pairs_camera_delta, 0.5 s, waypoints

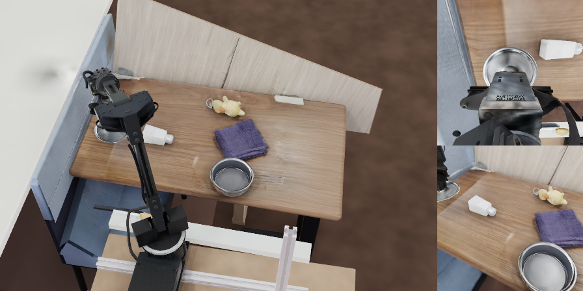R -255 -51 1464, -1 62 78, 97 19 -15, 12. Camera 1176, 0 -63 -77

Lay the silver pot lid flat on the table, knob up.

position x=-17 y=+2 z=+9 rotation rx=+0.4 ry=-0.9 rz=-1.2 grip=-7
